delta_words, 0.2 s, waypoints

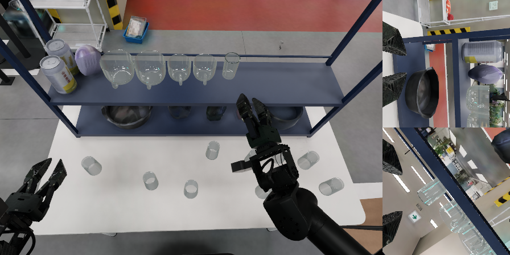R 192 537 419, -20 -7 98, -78 -59 -20, 57. L -382 644 241, 10 26 96, 99 0 -10, 28. Camera 849, 3 87 49, 100 -3 0

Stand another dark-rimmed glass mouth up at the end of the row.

R right 53 down 29 near 39 tipnear 6 tipleft 25 open 19 L open 2
